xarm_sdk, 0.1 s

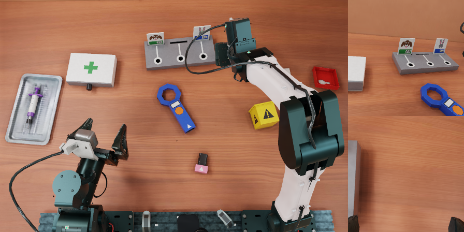R 513 -151 74, 62 -5 -78, 4 -99 10, 71. L 237 205 179, 96 -25 -8, -23 -95 21, 96. Camera 22 29 897, 32 1 -95, -1 -100 -1
right.set_servo_cartesian([512.6, -150.6, 73.9, 172.8, -37.9, 6.8])
right.set_gripper_position(636)
left.set_servo_cartesian([236.9, 204.5, 178.8, 111.9, -77.2, 53.8])
left.set_gripper_position(850)

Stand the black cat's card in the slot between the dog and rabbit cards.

right.set_servo_cartesian([501.4, -231.1, 99.1, 174.0, -24.2, 6.6])
right.set_gripper_position(644)
left.set_servo_cartesian([236.9, 204.5, 178.9, 111.7, -77.2, 54.0])
